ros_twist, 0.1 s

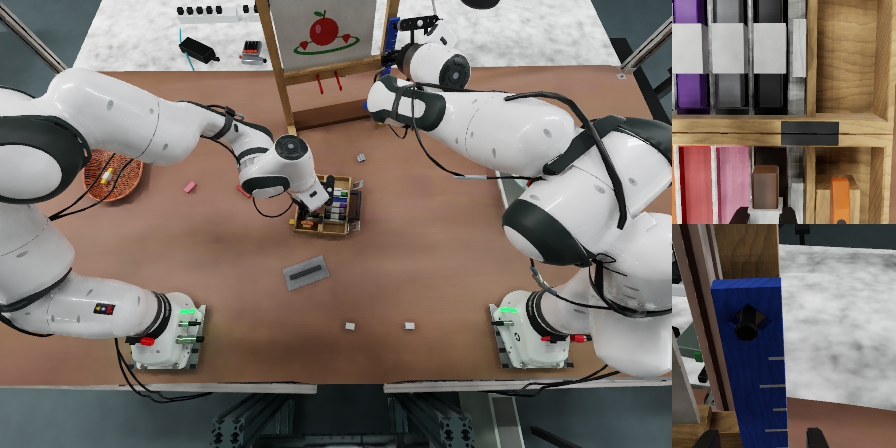R 716 -150 313, 84 18 -51, 20 -98 0, 46. L 331 125 49, 1 0 -100, -100 10 -1, 16. Camera -58 18 928, 36 1 -93, 0 -100 -1

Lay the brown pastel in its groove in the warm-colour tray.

right_twist: {linear: {x: 0.025, y: 0.005, z: -0.014}, angular: {x: 0.00, y: 0.00, z: 0.00}}
right_gripper: {position: 0.046}
left_twist: {linear: {x: -0.002, y: 0.000, z: -0.011}, angular: {x: 0.00, y: 0.00, z: 0.00}}
left_gripper: {position: 0.000}
